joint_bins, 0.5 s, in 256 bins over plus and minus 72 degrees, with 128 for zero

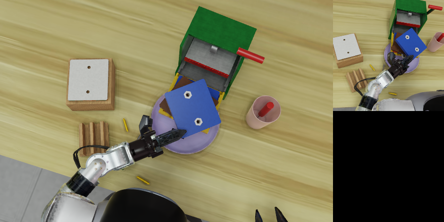R joints 48 -15 -52 -39 29 20 69, 126 -242 162, 82 40 -42, -44 90 0, 39. L joints 6 23 -18 -18 -93 29 -6, 250 0 135, 65 -76 -2, 16 16 -98, 16. Camera 73 -18 978, 25 8 -97, 31 -95 0

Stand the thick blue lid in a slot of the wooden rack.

128 128 128 128 128 128 128 122 98 158 126 143 150 147 86 0
